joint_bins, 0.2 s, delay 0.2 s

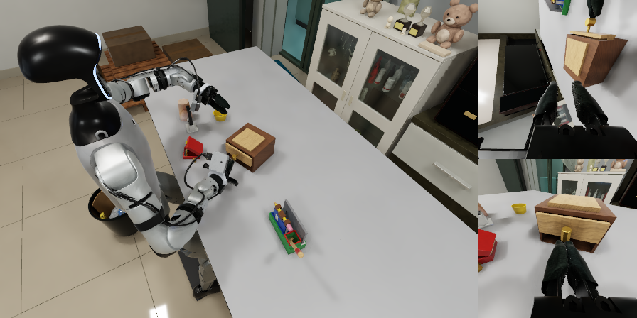R joints -6 -36 49 -3 34 -5 -9, 308 -25 53, 78 59 -19, 60 -80 1, 0. L joints -39 53 -27 29 32 -57 -18, 358 109 171, 46 -80 -38, -19 33 -93, 20. Camera 63 -555 719, 31 59 -74, 89 -46 0

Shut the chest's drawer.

128 128 128 130 128 127 129 0 128 128 128 128 128 128 128 61
